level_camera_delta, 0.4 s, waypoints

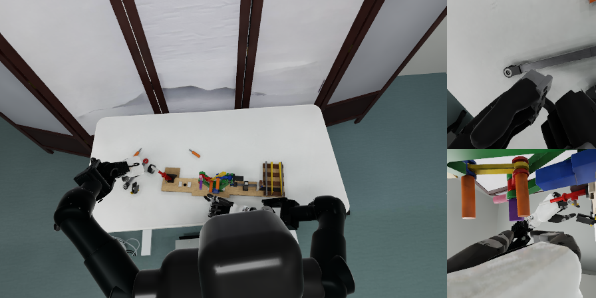R -73 1046 338, -73 -43 53, -51 86 0, 21, tips -18 142 185, -14 179 189, -25 143 149, -46 148 144, -68 151 138. L -405 1082 429, -31 91 -27, 68 41 61, 30, tips 44 117 189, 44 186 194, 49 130 149, 69 135 140, 89 138 130. Camera 1143, 0 88 47, 100 0 0

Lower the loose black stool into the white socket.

R500500500500500500507t500501500i500499500m500500500 L513514474500500500506i500500500
